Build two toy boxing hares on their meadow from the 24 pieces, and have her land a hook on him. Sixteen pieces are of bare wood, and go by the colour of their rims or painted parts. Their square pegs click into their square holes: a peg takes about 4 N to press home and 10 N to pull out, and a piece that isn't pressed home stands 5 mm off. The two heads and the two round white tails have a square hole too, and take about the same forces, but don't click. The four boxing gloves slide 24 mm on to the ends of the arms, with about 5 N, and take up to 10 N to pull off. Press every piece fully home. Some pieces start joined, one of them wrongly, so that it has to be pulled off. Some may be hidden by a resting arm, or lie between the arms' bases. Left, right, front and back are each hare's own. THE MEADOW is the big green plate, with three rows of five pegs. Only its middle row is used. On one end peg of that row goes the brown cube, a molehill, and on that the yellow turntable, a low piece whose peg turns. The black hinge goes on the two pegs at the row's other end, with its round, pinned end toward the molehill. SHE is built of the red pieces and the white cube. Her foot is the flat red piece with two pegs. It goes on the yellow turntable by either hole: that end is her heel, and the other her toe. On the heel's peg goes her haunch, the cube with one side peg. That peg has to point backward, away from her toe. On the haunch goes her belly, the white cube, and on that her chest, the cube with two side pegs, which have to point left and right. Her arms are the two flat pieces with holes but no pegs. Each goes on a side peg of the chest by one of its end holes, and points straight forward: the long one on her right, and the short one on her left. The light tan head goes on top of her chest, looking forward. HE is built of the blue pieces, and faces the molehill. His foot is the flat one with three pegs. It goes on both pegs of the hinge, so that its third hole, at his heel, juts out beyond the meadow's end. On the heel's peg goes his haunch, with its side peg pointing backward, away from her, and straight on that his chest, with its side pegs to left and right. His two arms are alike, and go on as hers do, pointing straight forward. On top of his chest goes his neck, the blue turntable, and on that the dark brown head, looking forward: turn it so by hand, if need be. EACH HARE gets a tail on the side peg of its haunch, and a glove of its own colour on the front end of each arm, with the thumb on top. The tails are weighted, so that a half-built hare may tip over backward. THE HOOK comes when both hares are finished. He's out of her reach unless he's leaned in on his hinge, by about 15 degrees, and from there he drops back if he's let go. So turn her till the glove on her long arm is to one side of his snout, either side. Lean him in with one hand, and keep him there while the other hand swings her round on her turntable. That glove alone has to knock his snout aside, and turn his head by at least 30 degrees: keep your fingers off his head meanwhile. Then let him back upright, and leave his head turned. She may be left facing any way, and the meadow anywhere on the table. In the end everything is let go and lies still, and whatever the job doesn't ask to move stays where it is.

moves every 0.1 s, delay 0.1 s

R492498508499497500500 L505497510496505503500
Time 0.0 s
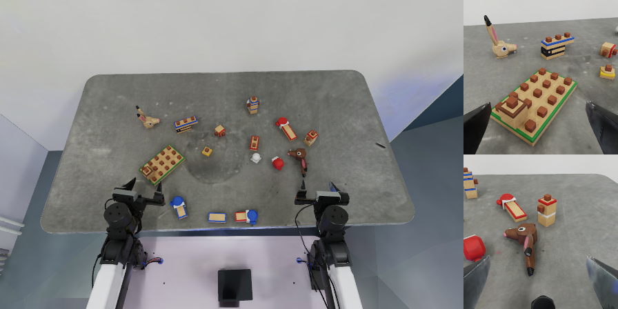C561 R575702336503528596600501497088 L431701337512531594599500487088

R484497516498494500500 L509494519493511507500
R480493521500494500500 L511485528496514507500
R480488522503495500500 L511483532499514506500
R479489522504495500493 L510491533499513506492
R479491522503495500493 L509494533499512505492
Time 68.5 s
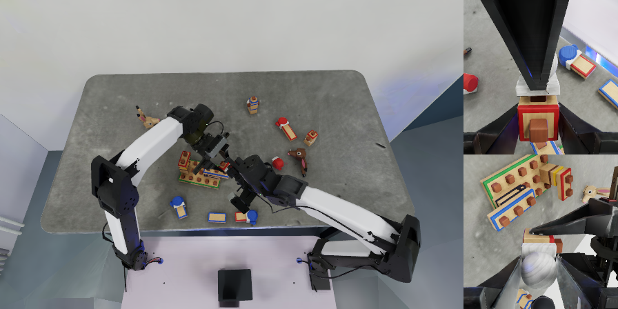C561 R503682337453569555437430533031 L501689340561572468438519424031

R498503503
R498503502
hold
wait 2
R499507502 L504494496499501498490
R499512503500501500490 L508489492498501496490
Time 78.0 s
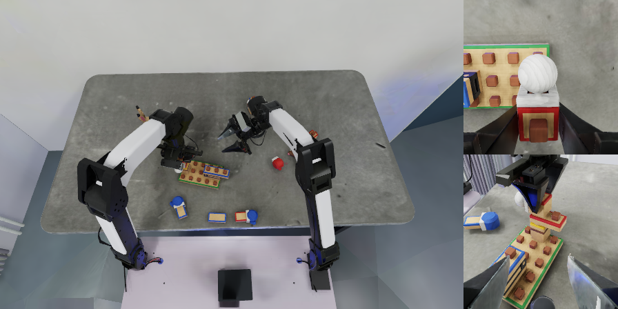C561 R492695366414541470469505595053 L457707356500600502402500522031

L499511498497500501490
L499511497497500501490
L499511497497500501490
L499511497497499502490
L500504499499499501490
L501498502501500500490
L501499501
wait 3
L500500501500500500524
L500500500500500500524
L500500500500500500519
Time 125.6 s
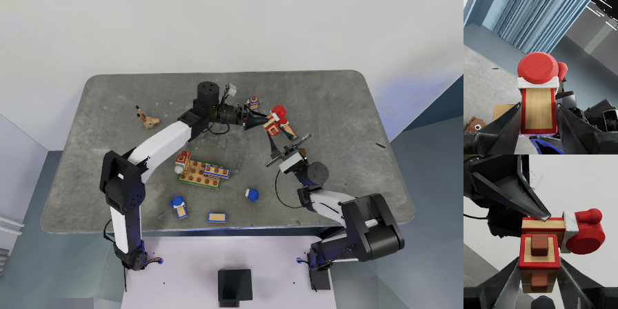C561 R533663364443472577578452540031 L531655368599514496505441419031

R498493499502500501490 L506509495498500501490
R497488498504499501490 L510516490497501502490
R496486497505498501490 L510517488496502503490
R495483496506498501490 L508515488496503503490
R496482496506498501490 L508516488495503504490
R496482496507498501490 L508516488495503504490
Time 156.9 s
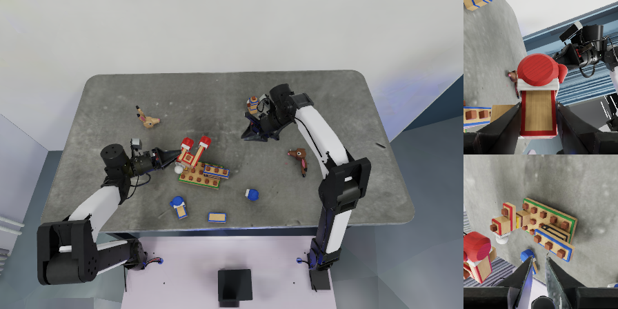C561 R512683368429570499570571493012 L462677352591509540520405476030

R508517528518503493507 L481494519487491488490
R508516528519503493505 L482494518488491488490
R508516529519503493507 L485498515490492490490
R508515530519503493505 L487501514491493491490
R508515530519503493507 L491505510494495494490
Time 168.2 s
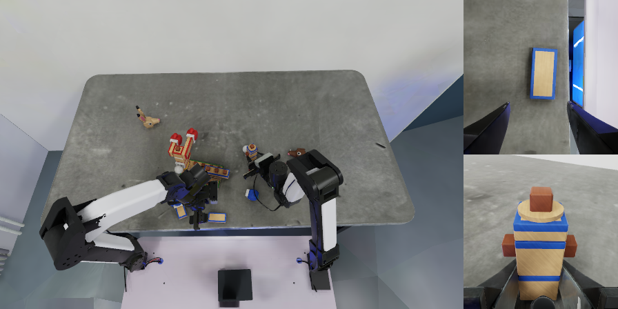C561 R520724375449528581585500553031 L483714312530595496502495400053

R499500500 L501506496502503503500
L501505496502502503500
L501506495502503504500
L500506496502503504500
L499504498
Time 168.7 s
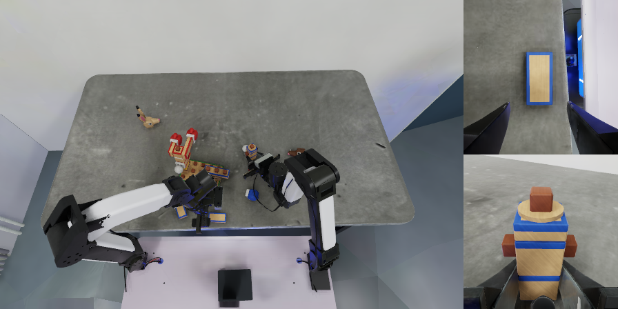C561 R520724375449526582585500553031 L485716310526597499496500400053

L498503499
L498502499
L498502499
L498502499
L498502499
L498501499
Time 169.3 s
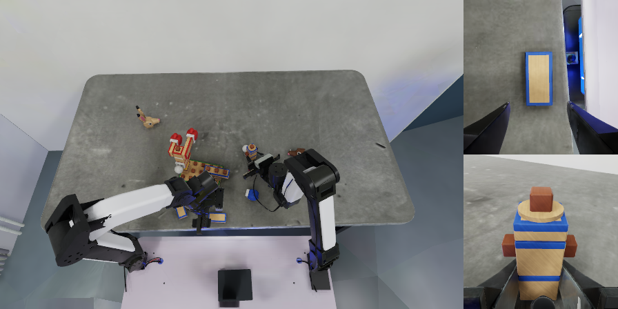C561 R520724375449526582585500553031 L485717310525597500495501400053

L498501499
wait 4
R500500500500500500523 L502500500500499507500
R500500500500500500523 L503500500500499515500
R500500500500500500519 L505498500501499518500
L503498499501499519500
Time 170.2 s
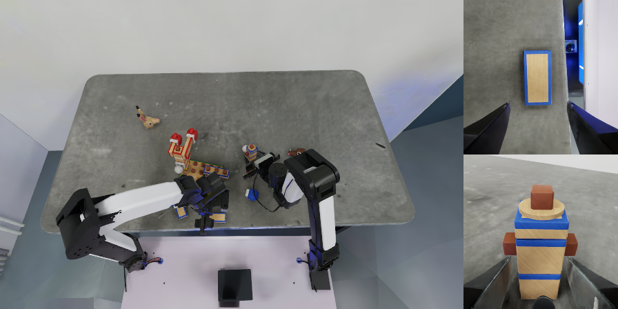C561 R520724375449526582585500553051 L485717310512599500495500400053

R503494495 L500499499501499512500
R507489490 L498499500501499505500
R510483485
R513481481 L502498500
R513478478499499499500 L502499500
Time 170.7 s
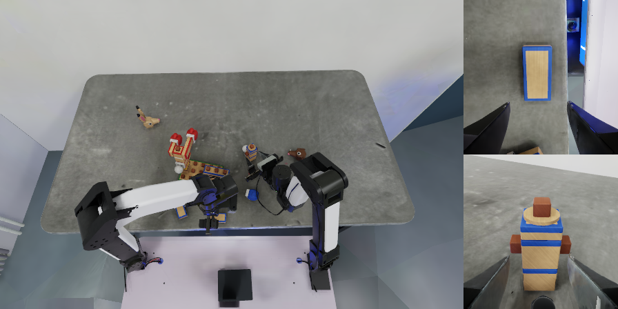C561 R522720371448526582585500553053 L485717310498600501496501400053

R513477477498497498500 L502499500
R509485484498497498500
R505490482496492495500
R502488477493487492500
R501490473492484490500
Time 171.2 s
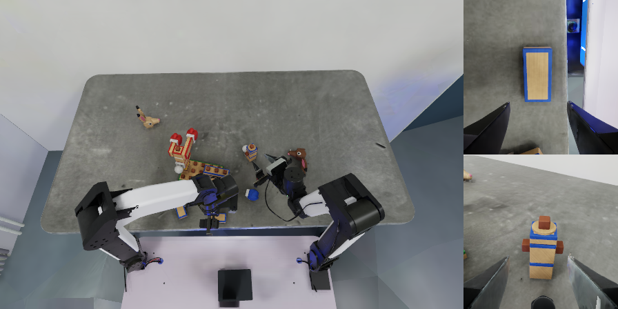C561 R527708360444529577580498560053 L486717310499600501496501400053

R500499470491483489500
R500506470491483489500
R500506471491482490500
R500506471491482490500
R500506471492482490500
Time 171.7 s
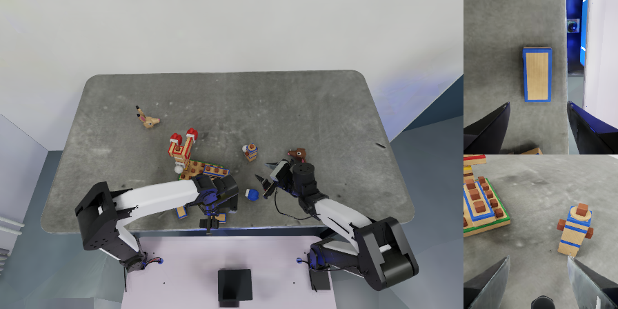C561 R528707347432548555561495579053 L486717310499600501496501400053

R500508472493483491500
R501508474494484492500
R500509478495486493500
R500509482496488495500
R500509486496491496500
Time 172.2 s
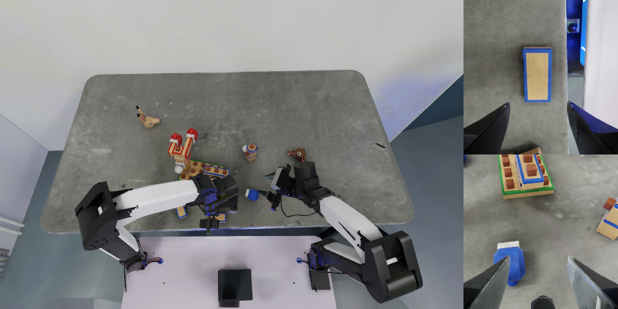C561 R528711335428562532539498592053 L486717310499600501496501400053

R499504491498494498500
R499502494499495499500
R499501494499495499500
R499502494499495499500
R498502495499495500500
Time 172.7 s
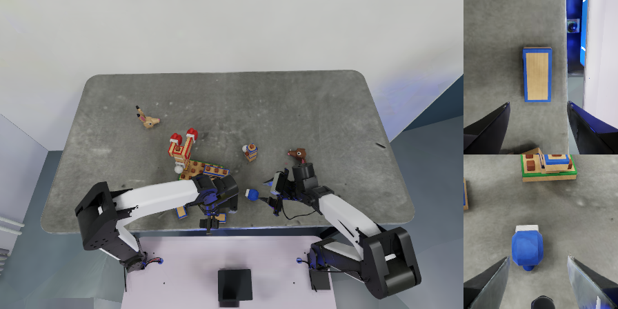C561 R529715330429567523531500595053 L486717310499600501496501400053

R498502495499495500500
R499501495499496500500
R499499497499497500500
R498498499
R498497500
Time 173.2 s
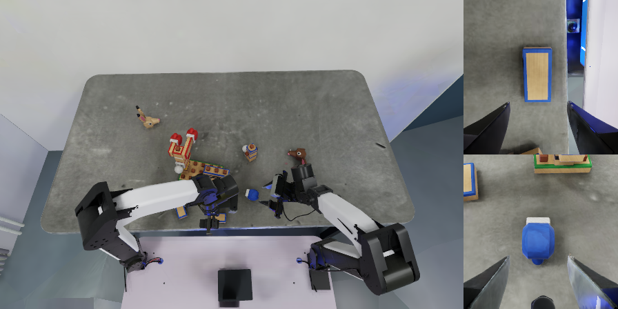C561 R529717328429569518526501597053 L486717310499600501496501400053

R498496500
R498496501
R498496501
R499497501
hold
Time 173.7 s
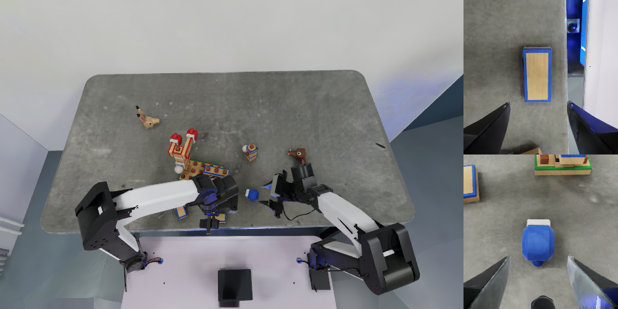C561 R529716328429568517525501597053 L486717310499600501496501400053

hold
hold
R492507503 L500511500
R484515505 L500523501
R482517506501502500500 L500526501
R485515507502503499500 L501523502
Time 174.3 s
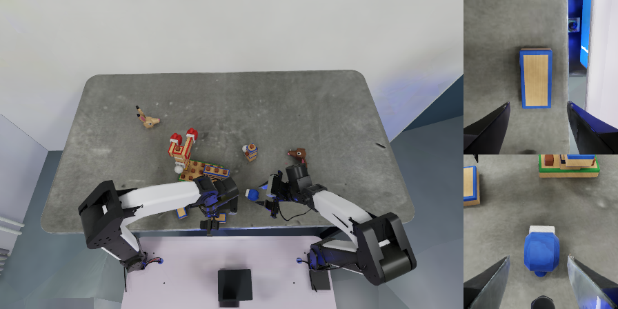C561 R524720328428568516523502597053 L486722310498600500496500400053

R490511507502503499500 L502516502
R494508505 L501512501
R497505503500502500493 L500507501500501500491
R499503502500502500493 L499504501500501500491
R501502501500501499460 L499502500500501500460
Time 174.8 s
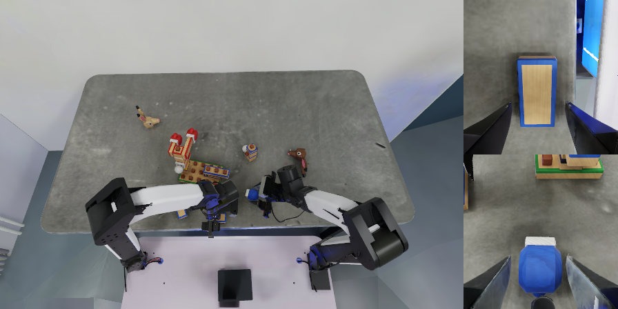C561 R520723330428568518525501597049 L486728310498600501496501400047

R501502500500501499460 L499501500500500500460
R502502500500501499467 L499501500500500500470
R502502500500501499467 L499501500500501500470
R502502500500501499467 L499501500500501500470
R502502500
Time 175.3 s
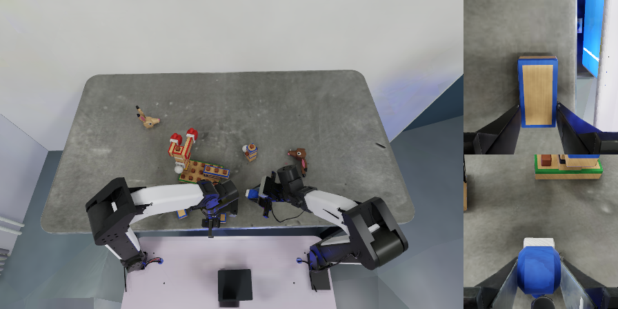C561 R520723330428567518525500597034 L486728310499600501495501400031

R501491500 L499490500
R501481500 L499479500
R499467499497500501490 L501464502502500499490
R499461497495500502490 L502457503504499498490
R500470491488500504490 L505462507511498496490
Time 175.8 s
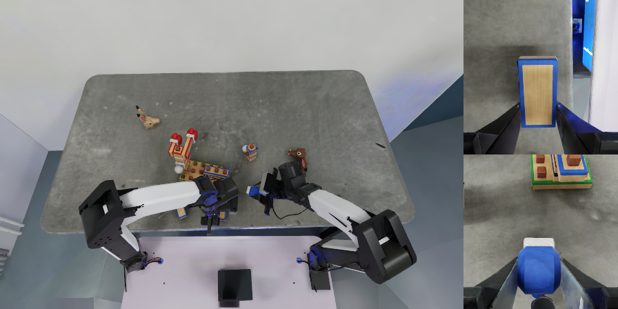C561 R521715331430568519527500596034 L486719311500600503495503400031

R501482487481500506490 L507470512516497494490
R501487485478500508490 L510474516519497492490
R500485486478501509490 L511475518520496490490
R499482488479502510490 L511475517520496490490
R499480490479502510490 L512475517520496489490
